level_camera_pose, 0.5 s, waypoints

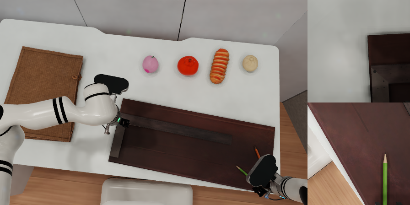R 363 913 -56, 0 100 1, 65 0 76, 26. L -126 876 143, 0 100 0, 98 0 -20, 46. Camera 971, 0 97 24, 100 0 0
R591728236500600501565500576026 L468719286500600500598500480046

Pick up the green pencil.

R593738235501600500566499575027 L470736293500600501598500480047
